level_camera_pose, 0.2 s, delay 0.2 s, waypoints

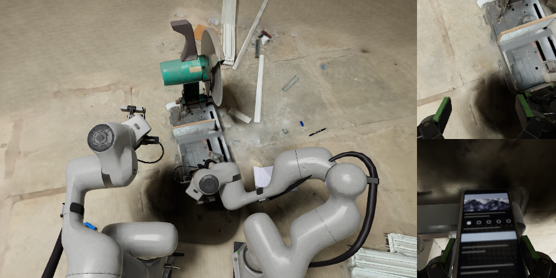R -26 1132 429, -13 89 44, -97 -2 -25, 88. L -239 834 456, 4 88 47, 100 -1 -6, 91. Camera 1233, 2 87 48, 100 -2 0
R493783357487589544403498475088 L440709364504588547600499494091

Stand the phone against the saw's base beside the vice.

R494783356487589544403498475047
